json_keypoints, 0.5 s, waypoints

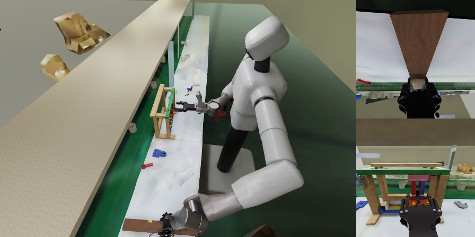R 439 -82 134, 100 4 1, 4 -100 -1, 59. L 399 646 51, 48 3 -88, -8 100 -1, 46. Camera 303 798 906, 10 -70 -71, -99 -15 0
{"right": {"points": [319.5, -87.1, 133.2, 437.9, -42.7, 134.3, 441.0, -122.1, 133.8]}, "left": {"points": [340.8, 641.9, 156.2, 395.9, 678.8, 50.9, 401.1, 613.0, 51.2]}}

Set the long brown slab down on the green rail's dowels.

{"right": {"points": [319.5, -87.2, 133.1, 437.9, -42.8, 134.2, 441.0, -122.3, 133.6]}, "left": {"points": [359.6, 516.1, 266.1, 419.9, 508.3, 162.1, 414.5, 489.0, 162.4]}}
